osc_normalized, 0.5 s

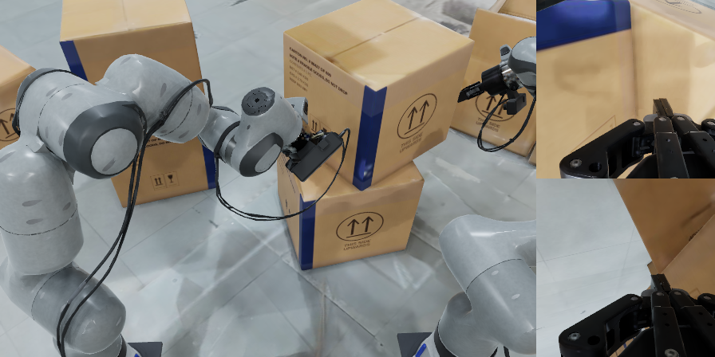R 702 -523 370, 28 69 -67, -71 62 33, 0. L 446 -113 392, 35 -40 -84, -42 74 -53, 0. Camera -450 0 1253, 70 1 -71, -2 -100 -4

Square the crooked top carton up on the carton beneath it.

[0.079, 0.158, 0.093, 0.096, -0.001, 0.126, 0.99, 0.009, -0.064, -0.020, 0.004, -0.016, 0.021, 1.00]
